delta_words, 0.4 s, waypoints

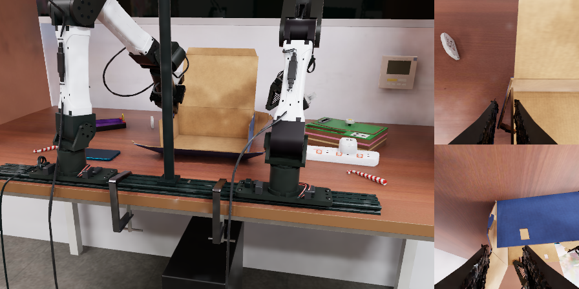R 169 245 1155, -52 85 9, -28 -7 -96, 31. L -142 271 1204, 11 76 63, 98 2 -20, 15. Camera 367, 0 31 95, 100 -1 0

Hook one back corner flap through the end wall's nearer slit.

R up 3 away 9 tipaway 1 cw 3 tipleft 3 close 1 L right 0 tipaway 0 close 3
